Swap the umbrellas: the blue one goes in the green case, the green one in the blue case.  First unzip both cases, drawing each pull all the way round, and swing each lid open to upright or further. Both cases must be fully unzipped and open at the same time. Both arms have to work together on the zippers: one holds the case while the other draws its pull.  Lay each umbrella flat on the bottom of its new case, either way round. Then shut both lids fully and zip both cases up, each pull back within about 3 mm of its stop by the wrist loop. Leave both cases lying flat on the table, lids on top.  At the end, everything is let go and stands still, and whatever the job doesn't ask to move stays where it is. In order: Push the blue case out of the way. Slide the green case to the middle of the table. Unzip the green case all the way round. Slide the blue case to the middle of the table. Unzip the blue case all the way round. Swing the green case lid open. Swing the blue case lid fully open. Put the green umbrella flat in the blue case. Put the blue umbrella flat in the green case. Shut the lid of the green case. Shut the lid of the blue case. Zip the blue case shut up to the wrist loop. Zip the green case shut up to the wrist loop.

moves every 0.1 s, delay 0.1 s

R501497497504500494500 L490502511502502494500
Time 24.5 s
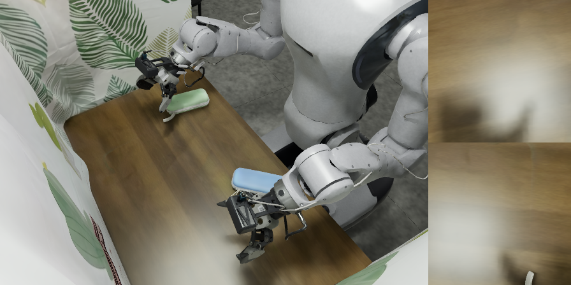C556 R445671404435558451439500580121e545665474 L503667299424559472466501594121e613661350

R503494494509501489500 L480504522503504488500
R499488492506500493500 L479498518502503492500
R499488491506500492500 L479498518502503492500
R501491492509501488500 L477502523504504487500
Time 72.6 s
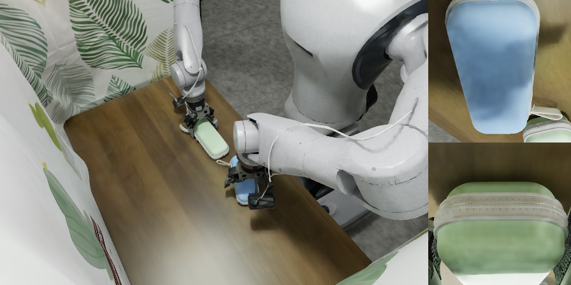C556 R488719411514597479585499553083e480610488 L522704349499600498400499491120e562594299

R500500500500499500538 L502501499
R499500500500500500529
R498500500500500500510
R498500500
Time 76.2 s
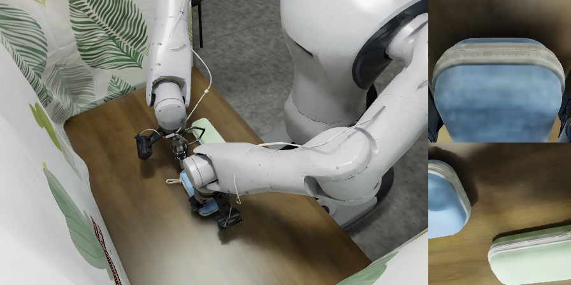C556 R470704377502600500472501596120e479589436 L491718339497600502411499454084e553611311

R494499495501494502500 L498502501e502507501
R495500496500495501500 Le504507499
R496500496500494501500
R495500495500494501500
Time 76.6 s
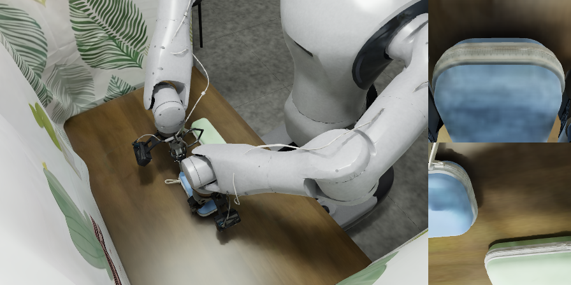C556 R468704374500600500463500593120e481587431 L490719339497600502411498454084e553613312

R496500494500494501500
R495500495500494501500
R497501495500494500500
R498501498501497500500
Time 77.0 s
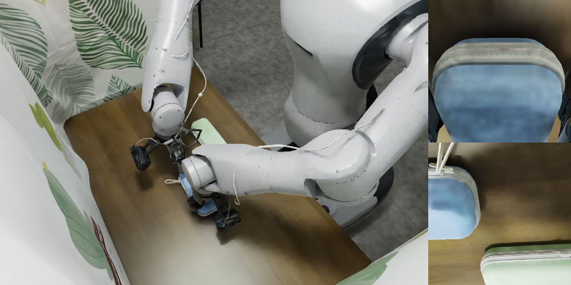C556 R466703372499600500455500589120e483587428 L490719339497600502411499453084e554613312

hold
R500502501
R500502502
R500502502
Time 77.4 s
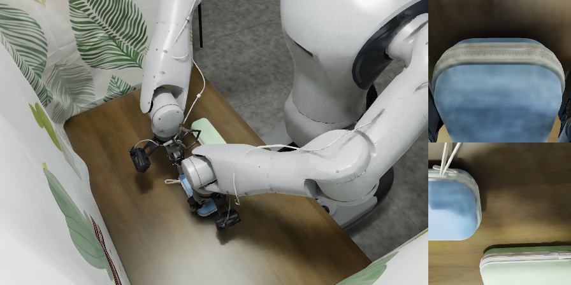C556 R466703371499600501453499588120e483587427 L490719339497600502411499454084e554613312

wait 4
R490504510
R480507520
R477513525
R479517522
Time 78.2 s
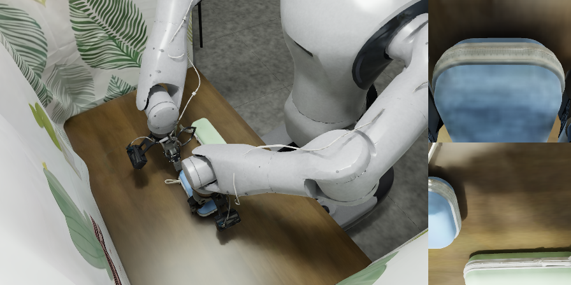C556 R461706377499600501452499588120e482588429 L490719339497600502411499454084e554613312

R488527513
R495533505
R501530499
R500523497
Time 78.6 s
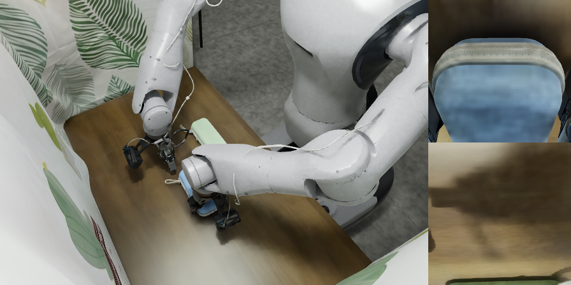C556 R457716381499600501453499588120e481596430 L490719339497600502411499454084e554613312

R499511490
R499503484
R500500480
R503500480
